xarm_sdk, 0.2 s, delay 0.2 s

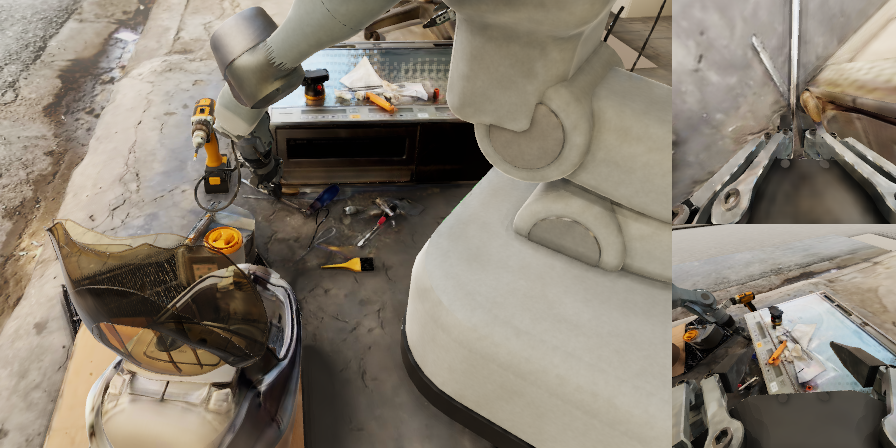R 306 -328 394, 80 22 -56, 27 -96 1, 101. L 507 -21 12, 4 -35 -94, -3 -94 35, 7. Camera -210 729 795, 45 -62 -65, -81 -58 0
right.set_servo_cartesian([306.0, -327.9, 394.0, 179.1, -55.8, 16.3])
right.set_gripper_position(850)
left.set_servo_cartesian([507.0, -21.4, 11.6, 159.6, -2.8, -0.6])
left.set_gripper_position(62)

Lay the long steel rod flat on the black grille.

left.set_servo_cartesian([506.8, -19.4, 23.4, 159.7, -2.8, -0.7])
left.set_gripper_position(0)
